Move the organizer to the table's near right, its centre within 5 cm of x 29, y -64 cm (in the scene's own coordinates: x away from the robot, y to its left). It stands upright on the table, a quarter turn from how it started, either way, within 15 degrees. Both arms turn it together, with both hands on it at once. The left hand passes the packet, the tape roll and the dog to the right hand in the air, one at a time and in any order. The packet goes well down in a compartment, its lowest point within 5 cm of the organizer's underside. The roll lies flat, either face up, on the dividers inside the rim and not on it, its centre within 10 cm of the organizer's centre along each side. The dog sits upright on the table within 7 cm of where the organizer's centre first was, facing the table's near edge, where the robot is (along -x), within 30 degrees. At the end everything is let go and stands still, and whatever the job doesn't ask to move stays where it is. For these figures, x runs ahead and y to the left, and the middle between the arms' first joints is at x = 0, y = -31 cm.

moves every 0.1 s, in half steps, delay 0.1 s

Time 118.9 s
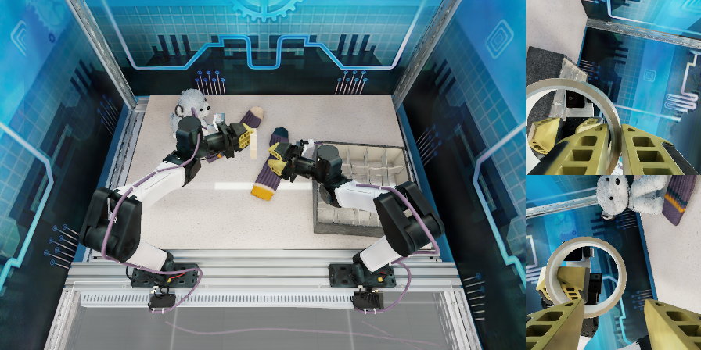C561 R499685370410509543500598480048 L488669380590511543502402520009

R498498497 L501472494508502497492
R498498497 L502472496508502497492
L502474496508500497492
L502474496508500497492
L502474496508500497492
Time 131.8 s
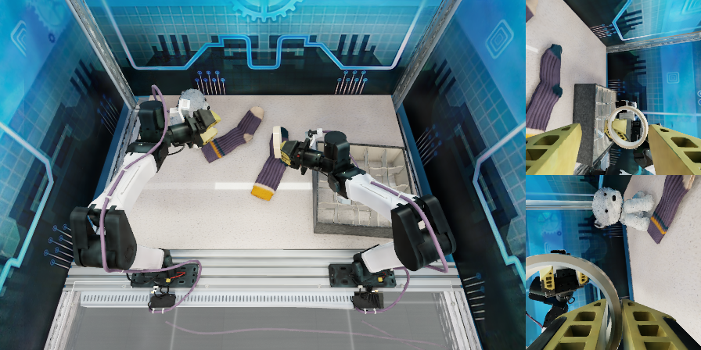C561 R508682373415525546523597490010 L461666385582527550534406497054

R617540471482502439491 L432532514528516561500
R631546471480506433491 L429532514530516562500
R644550461479506429491 L424534517532516566500
R655554452477504423491 L420534518531518568500
R663554443476502421491 L416532523533518570500
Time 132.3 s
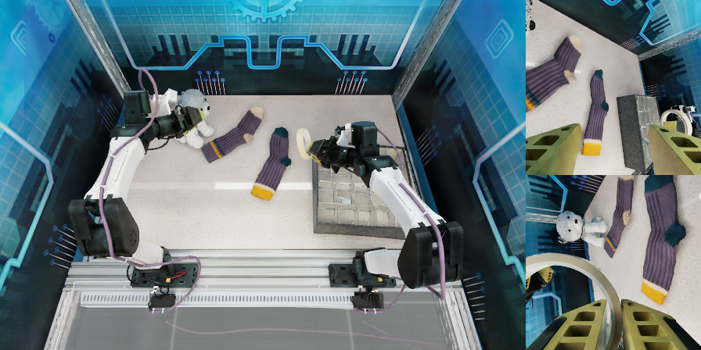C561 R536685372435556551558580484010 L444670393567547557567428481054

R666552436475500420491 L414528524533518570500
R665560435470498420491 L413520533538518574500
R665568435467498423491 L412510543543518575500
R662576431464496425491 L412508545543518575500
R662586427462496426491 L412510545540516574500
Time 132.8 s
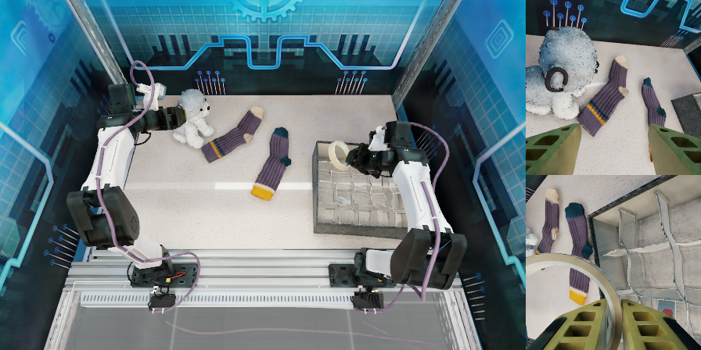C561 R569693366471582549586545476010 L426673401546557567588466468054

R660574443470498426491 L438538554534518564500
R661566457476498429491 L465562562528520556500
R629554465478498442491 L491566556518518539500
R600542475482498454491 L506562543509514523500
R556532482485498472491 L516536526506514515500
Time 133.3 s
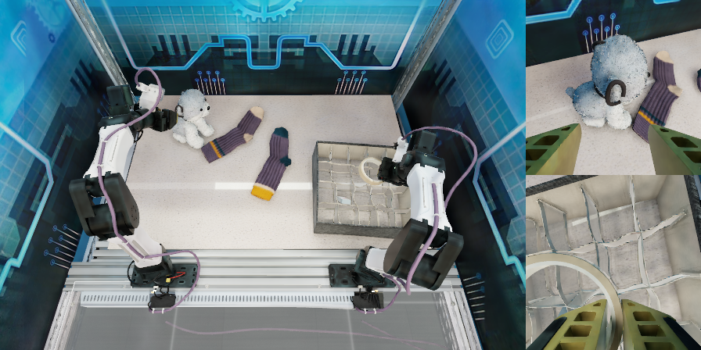C561 R596701361506590544596506473010 L416683410532560573593495464054

R530526484487500485491 L518514514507514510500
R516524484485502493491 L513508505506514508500
R510522483486504498491 L513510501503514508500
R500516483487504502491 L517502496502516506500
R491508484489502505491 L517492490503518505500
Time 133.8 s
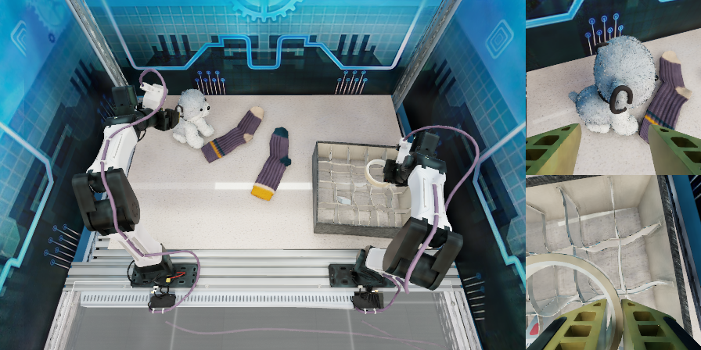C561 R599702361511589544597500475010 L416683412530559575593497464054

R493508483489502505491 L517492490503518505500
R493508483488504504491 L517494490503518505500
R493508483488504504491 L517494490503516505500
R494508482488504504491 L517494490502516503500
R494508482488504504491 L517494490502516503500
R494508482488504504491 L517494490502516503500
R494508482488504504491 L517494490502516503500
R494508482488504504491 L517494490502516503500
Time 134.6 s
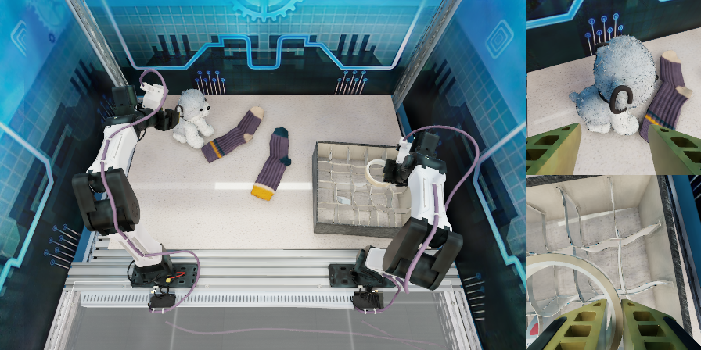C561 R599702361511589544597500475010 L417683412531559575593498463054

R493508483488504504491 L517494490502516503500
R494508485491504504491 L514494492501512502500
R497506490492504503491 L511494495501508502500
R499504491492504503491 L507494495
R499504491494504502491 L507494495
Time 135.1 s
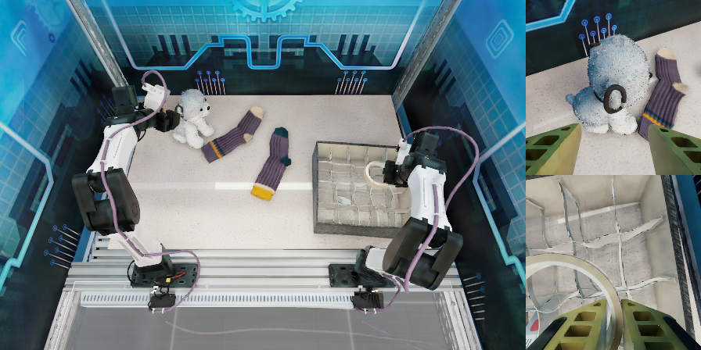C561 R599702360510590542597500475010 L418683411533559574591500459054

R499504491494504502491 L507494495
R500502493494504502491 L507494495
R500502493494504502491 L507494495
R500502493494504502491 L507494495
R500502493494504502491 L505494497
R500502493494504502491 L505492497
R501502494494504502491 L504492499
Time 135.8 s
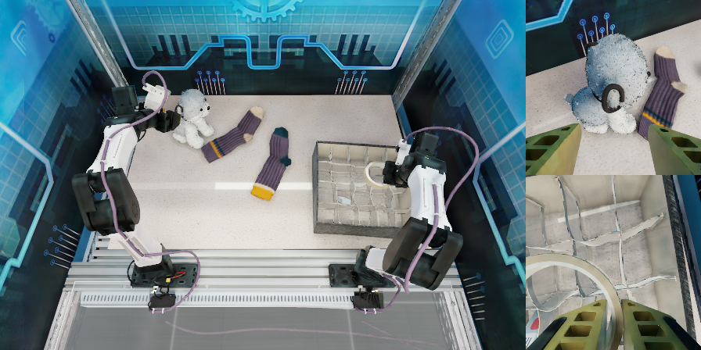C561 R599703359510590541597500475010 L418683411534559573591500458054

L503492500
R500504497 L503492500
R499506498 L503490500
R500504500 L503492500
R500504500 L503492500
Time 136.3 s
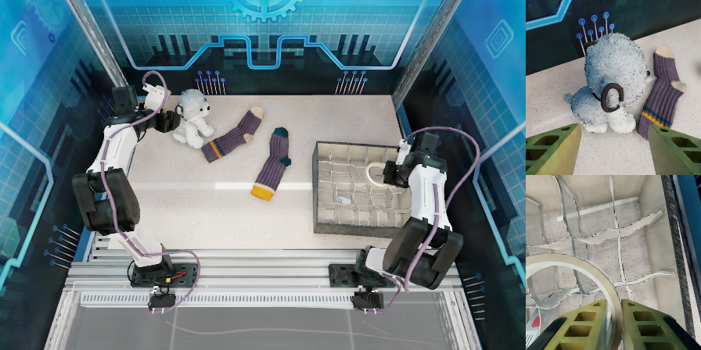C561 R599702359510591540596501474010 L418683411534559573591500458054

R500504500 L503492500
L503490500
R500504500 L503490500
L503492500
L503492500
L503492500
L503490500
L503490500
L503492500
R501514502503498500491 L500494517504498502500
R502528503 L494498533507496503500
R502552503 L501512550507496503500
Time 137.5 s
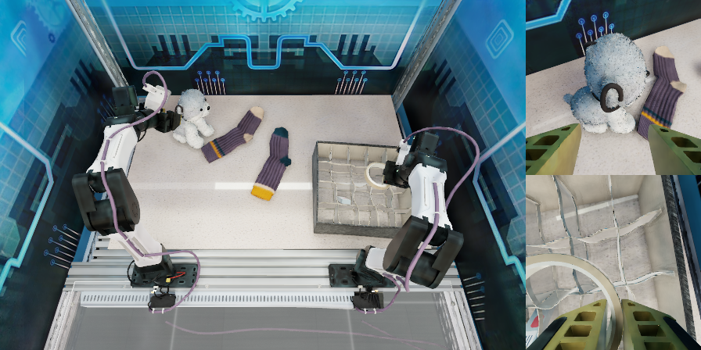C561 R599703359511591539596500473010 L419683411535559573590500457054

R502578499498498501491 L509528565504496502500
R503578498 L512548572
R507562503502500499491 L512556572500494500500
R507538507508500497491 L504544561503490500500
R507528507508500497491 L497528551503490500500
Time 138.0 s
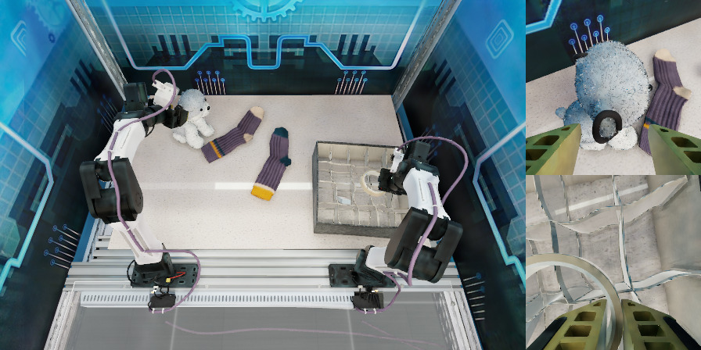C561 R598714358509593537596501473010 L423689420537559572589501454054

R505522504 L492514540504490502500
R504516502 L487508534506490501500
R502508499 L488514518502492499500
R498502497502498499491 L490520507496494498500
R498502497 L492522506495494496500
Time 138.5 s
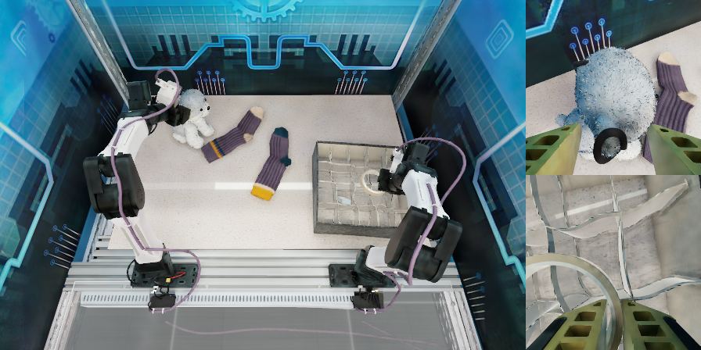C561 R599715359510592539596501473010 L424688422536557573589502454054

R498502497 L492522506495494496500
R499502496 L492522506495494496500
R499502496 L492522506495494496500
R499502496 L492522506495494496500
R499502496 L492522506496494498500
R498502497 L492520506
R498502497 L493520505
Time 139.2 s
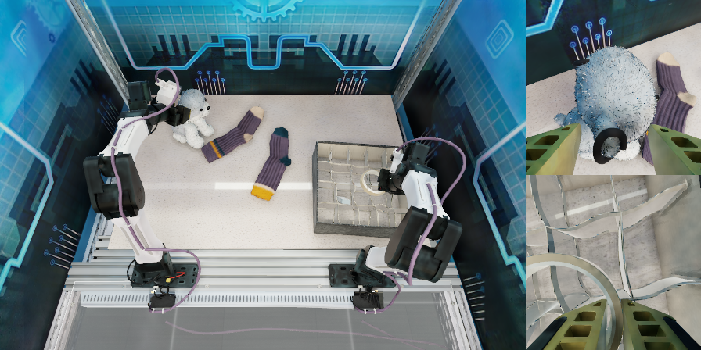C561 R599715359510592539596501473010 L424688422536558573590500456054

R498502497 L493518505
R499502496 L493516505
R498502497 L493516505
L493516505
L493518505
L492516506
L493516505
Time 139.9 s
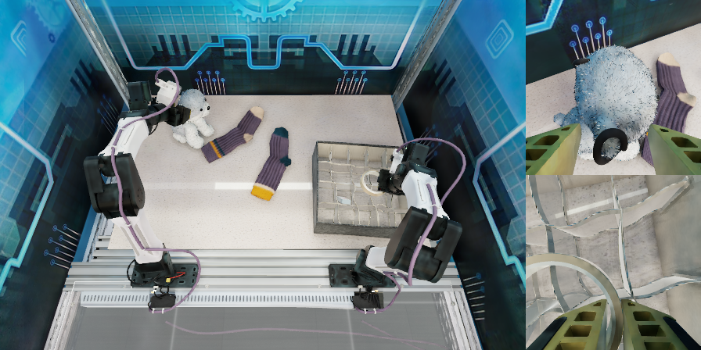C561 R599715358510592538596501473010 L424689422536558573590500456054

L495514503
L495512503
L494512502
L492512503
L495512503
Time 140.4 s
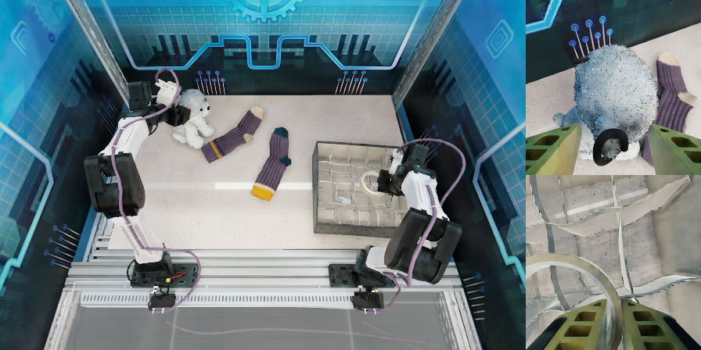C561 R599715358510592539596501473010 L424689422536558573590500456054

L495512503
L495512503
L494512502
L495512503
L495512503
L494512502
L494512502
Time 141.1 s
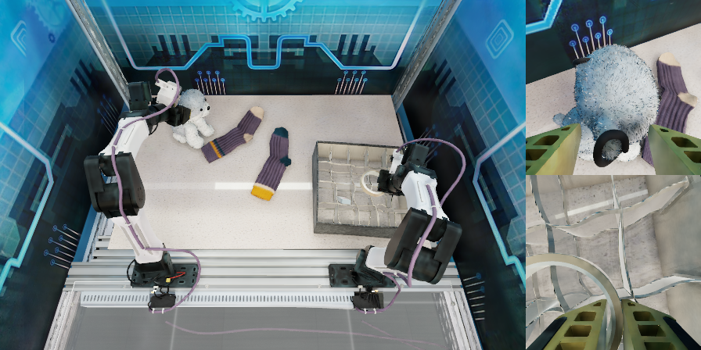C561 R599715358510591539596500474010 L424689423536558573590500456054

L496510501
L496510501
R500500500500500500540 L490514503500496503460
R500500500500500500540 L483516504500492503460
R500500500500500500540 L480516502500492503465
R499502498498500501539 L477516502498492504480
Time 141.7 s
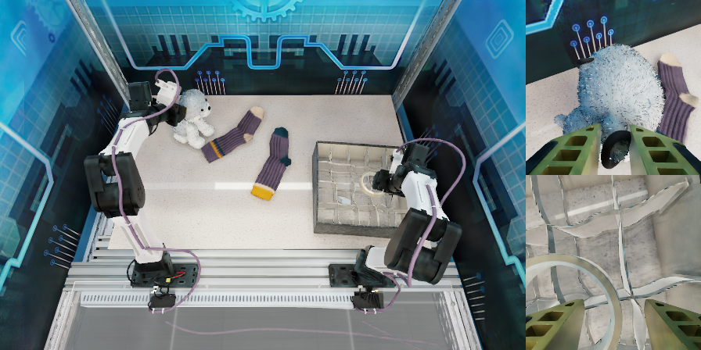C561 R599715359511591539596500474055 L423689423536557574590500457019

R498472494500500500531 L478514501498494504482
R496442488500500500512 L480514499498494504482
R469396490505486504500 L482478498502496506482
R444364498509474509500 L485440496505496507490
R403372512512452514500 L501398492509498506490
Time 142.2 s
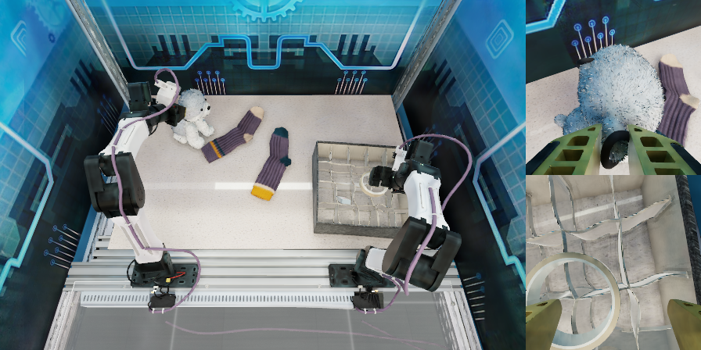C561 R598705358511590543597500475086 L423689423535557574590499457018

R367398521511436519500 L518356487513500505490
R348432527505426524500 L545342470518504504490
R348444534504422527500 L570340450520508503490
R351436542509422526500 L599374425514512502490
R353432545512422524500 L608408414510512500490
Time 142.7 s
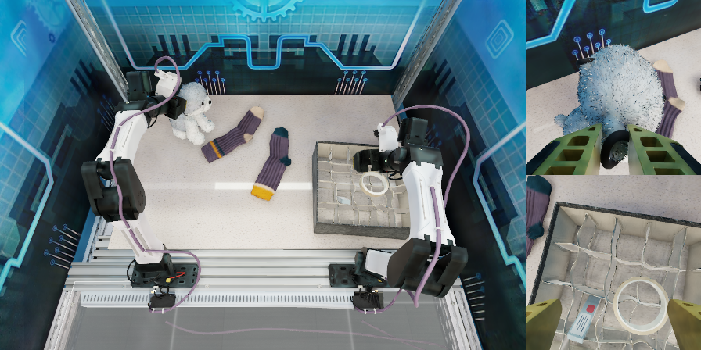C561 R575685366485584553598507516086 L429677419535559573590501456018

R348426544516420523500 L607428412507510500490
R346426546519420523500 L601444411504506499490
R342430553523420523500 L596442417507504500490
R339436563529418524500 L594436418509504499490
R334452564531420522500 L593428420512504499490
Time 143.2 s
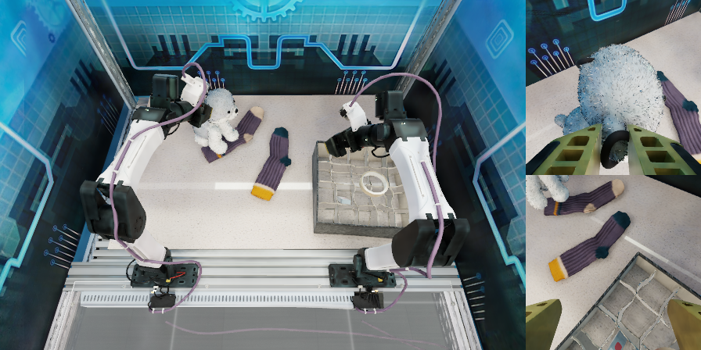C561 R544671378449572546574510566086 L455670402543560568584500446018

R331462563531420522500 L589426422512502496490
R335474558528424522500 L587416426514502495490
R340480557528426522500 L582408429517500493490
R373490536517440520500 L559414446517498493490
R406500516506452515500 L538414461517496493490
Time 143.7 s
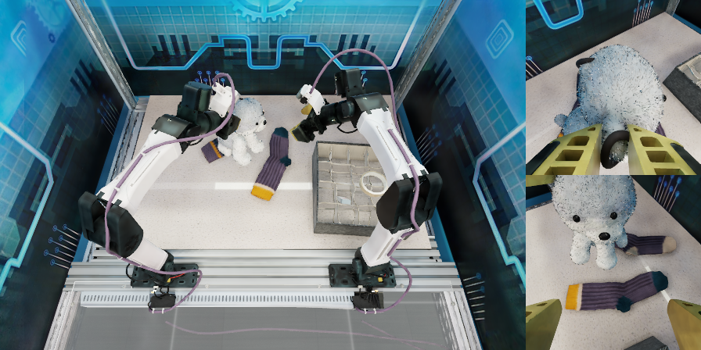C561 R517668389427562530540504591086 L475665389549560564580500439018

R446498499500468510500 L509414481519492492490
R470498492496480508500 L493416493520490493490
R482502488493488507500 L488422494520492493490
R485506489490490507500 L490422493520496493490
R490506493493494505500 L497452495514500495490
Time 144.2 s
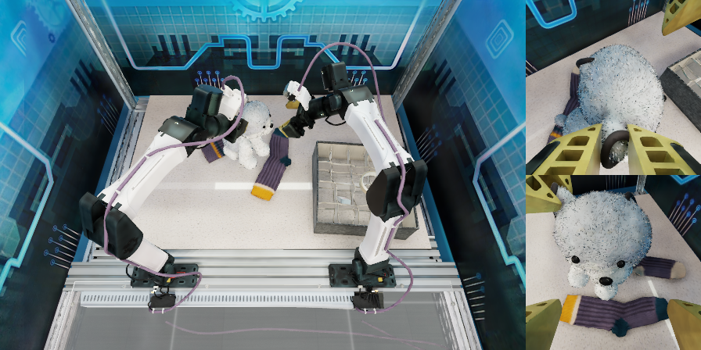C561 R510667392422558523527499596086 L479664387547561564581500441018

R496504498495498503500 L500482497506502498490
R496504498495498503500 L500480497506502498490
R496504498495498503500 L499478498506502498490
R496504498495498503500 L499478498506500498490
R494504499495498503500 L499476498506500498490
R493504497495498503500 L500476500508502497490
R493504497495498503500 L500476500509500499490
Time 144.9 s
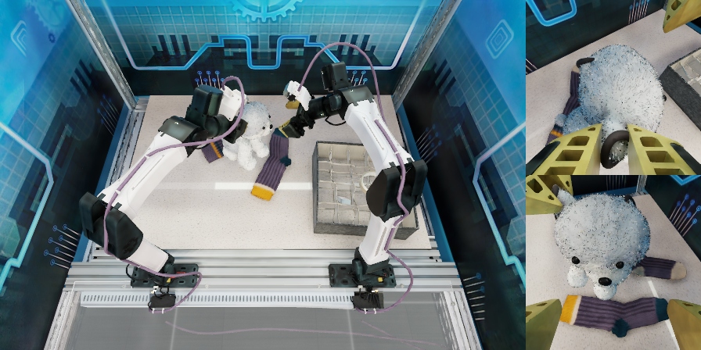C561 R510667391421558523527499596086 L479665386547562563581500441018

R496504498495498503500 L500474500509500499490
R496504498495498503500 L500474500508500497490
R496504498495498503500 L500474500508502497490
R493504497495498503500 L500474500509500499490
R493504497495498503500 L500474500509500499490
R494504499495498503500 L500474500509500499490
R496504498 L500474500508500497490
R485508496498500504500 L500474500508500497490
R477512495499500506500 L500474500508502497490
R464532498500506503500 L500476500508500497490
R453538504504512502500 L500474500508500497490
R444550515503514500500 L500474500509500499490
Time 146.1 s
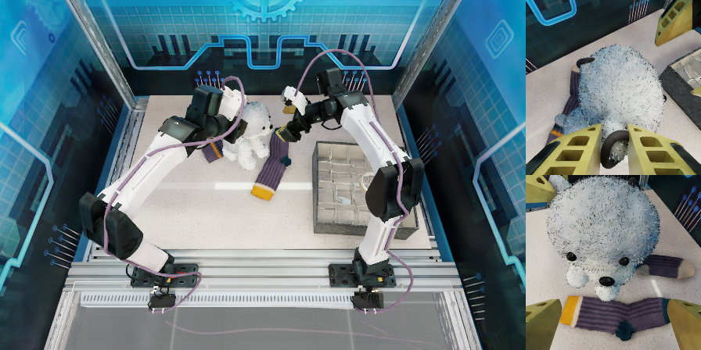C561 R506675390422559521528502596086 L479665386547562563581500441018

R440556530502512499500 L500474500508500497490
R452538536503510500500 L500474500508500497490
R462534537501510502500 L500474500508502497490
R478534528497508500500 L500474500508500497490
R487528519497506500500 L500474500509500499490
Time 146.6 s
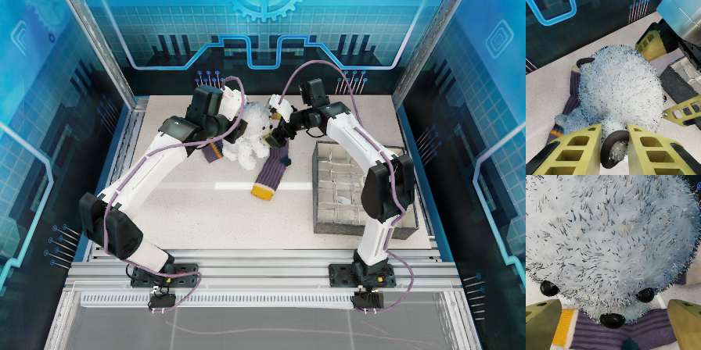C561 R498680393423558526531500595086 L479665386547562563581500441018

R491512509496502501500 L500474500509500499490
R494500502497500502500 L500474500508500497490
R496502501 L500474500508502497490
R496502501 L500474500508502497490
R496502501 L500474500508500497490
R496502501 L500474500508500497490
R496502501 L500474500508500497490
R496502501 L500474500509500499490
R496502501 L500474500509500499490
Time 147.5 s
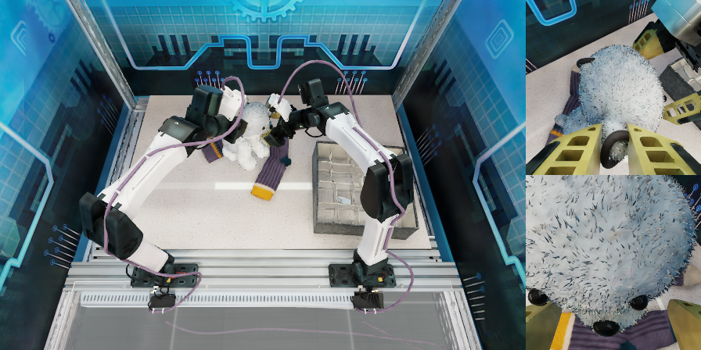C561 R498680393423557526532500595086 L479665386547562563581500441018

R496502501 L500476500508500497490
R496502501 L502476499508502497490
R496502501 L502476499508502497490
R497502502 L500476500508502497490
L500476500508500497490
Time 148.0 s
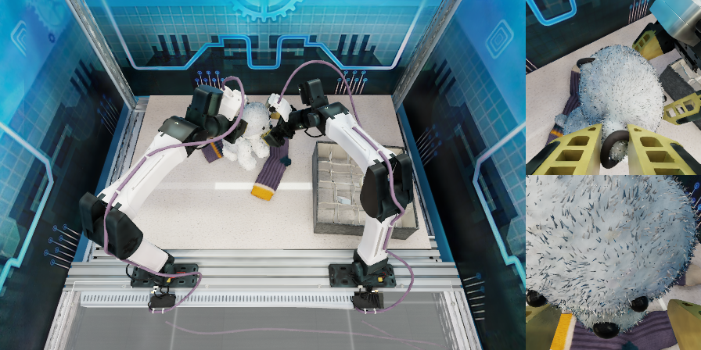C561 R497681393422557526532501595086 L479665386547562563581500441018

L500476500508500497490
L500476500508500497490
L500476500508500497490
R499500498500500500460 L500476500508500497490
R499500498500500500460 L500476500508500497490
R498498501500500500460 L502476499508502497490
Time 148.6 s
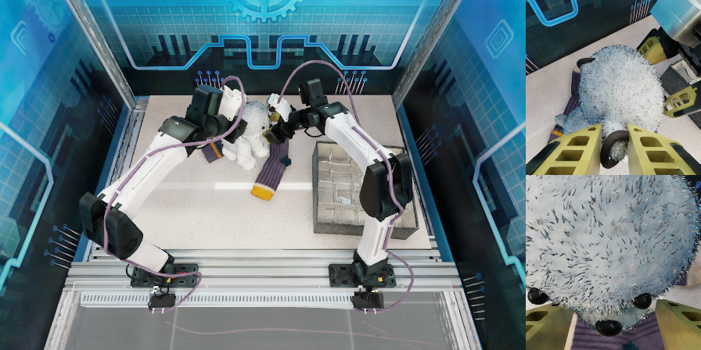C561 R497681393422557525532502595058 L478665387546561564581500442018

R501498504502500499460 L503480498506504498490
R501498504502502499460 L503480498506504498490
R501498504503502500460 L503480498505502497490
R501498504503502500460 L502480496505504497490
L502480496505504497490
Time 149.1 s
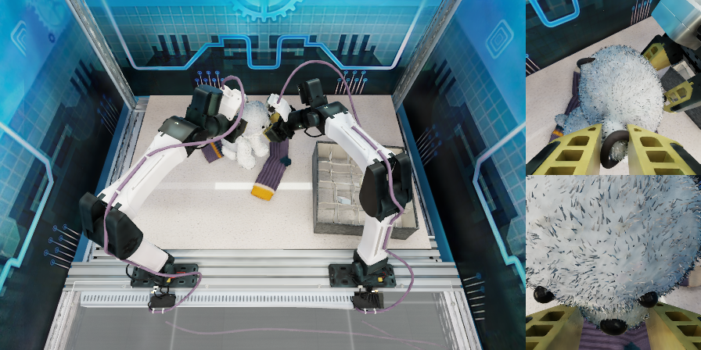C561 R497681393422557524531502595047 L478664387546561565581501442018

R501498504 L504480495505504497490
R501498504 L504480495505504497490
R501498504 L502480496505504497490
L504480495505504497490
R502498503 L504480495505504497490
L504480495505504497490
L504480495505504497490
L502480496505504497490
L502480496505504497490
L505480497505504497490
L505482497505504497490
L505482497505504497490
L505482497505504497490
L505482497504504495490
R501480504507500500490 L503480493504504495540
